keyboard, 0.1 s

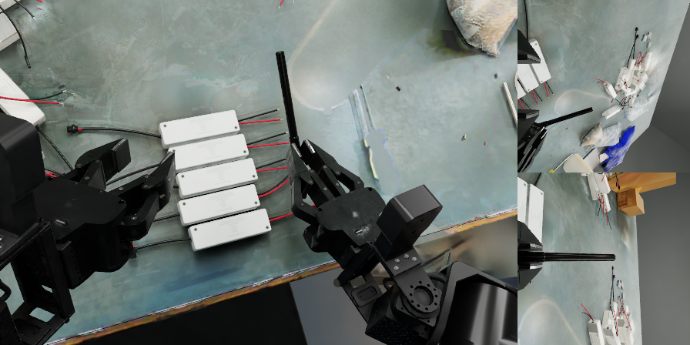R 230 616 183, -40 33 86, 92 9 39, 12. L 37 522 137, 55 44 71, 81 -48 -33, 45. Camera 719, 27 93 24, 96 -28 0

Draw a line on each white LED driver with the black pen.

R> a10 r6 s2 i3 q3 j1 x12 L> d9 w8 k2 e3 l2 x1
